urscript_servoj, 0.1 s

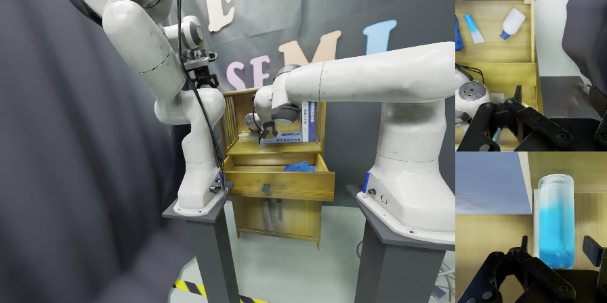R joints 72 85 -63 -70 -19 172 96, 769 169 82, 92 -4 -38, 4 100 0, 74. L joints 2 -46 9 -147 5 109 6, 342 381 371, 15 0 -99, 0 100 0, 88. Camera -524 -5 348, 89 33 -30, 30 -94 -14
servoj([1.2502, 1.4840, -1.1030, -1.2274, -0.3329, 2.9988, 1.6784]) # right
rq_move(39) # right
servoj([0.0376, -0.8035, 0.1551, -2.5603, 0.0792, 1.9078, 0.1121]) # left
rq_move(0) # left

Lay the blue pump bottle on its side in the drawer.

servoj([1.2538, 1.4835, -1.1047, -1.2337, -0.3326, 3.0014, 1.6796]) # right
rq_move(156) # right
